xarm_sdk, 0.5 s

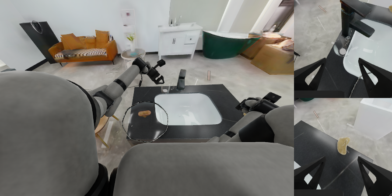R 386 -523 80, 39 -62 -68, -85 -53 -1, 89. L 650 -12 147, 28 -63 -73, -92 -40 0, 89. Base. Camera 63 62 554, 70 4 -72, 1 -100 -5
right.set_servo_cartesian([386.3, -523.5, 79.7, -179.1, -47.1, -58.6])
right.set_gripper_position(840)
left.set_servo_cartesian([650.4, -11.6, 146.7, -179.6, -43.3, -66.8])
left.set_gripper_position(843)
base.move(0.0, 0.0, 0.0)

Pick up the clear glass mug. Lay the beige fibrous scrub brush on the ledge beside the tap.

right.set_servo_cartesian([416.8, -563.1, 30.4, -179.8, -47.4, -57.1])
left.set_servo_cartesian([663.9, -47.1, 105.6, -179.5, -42.9, -67.6])
base.move(-0.2, -0.2, 0.0)
